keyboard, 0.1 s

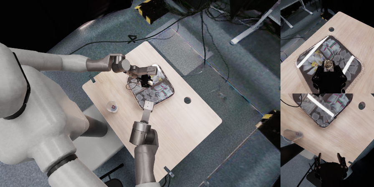R 13 850 57, 4 99 14, 96 0 -29, 69. L 63 917 344, 63 77 -11, -17 -1 -99, 33. Camera 1020, 0 96 29, 100 0 0

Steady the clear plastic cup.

R> d1 L> d1 f1 s1 x33
